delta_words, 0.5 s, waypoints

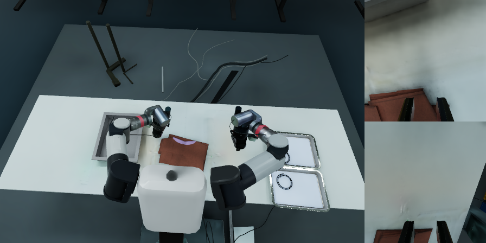R 354 1177 449, 4 94 -34, 11 -34 -93, 25. L -151 1270 588, -12 99 -1, 32 5 95, 25. Camera 1343, 1 88 47, 100 -1 0

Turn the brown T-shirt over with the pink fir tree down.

R right 0 tipaway 0 open 1 L right 49 down 31 near 15 tipaway 3 ccw 26 tipleft 3 open 1
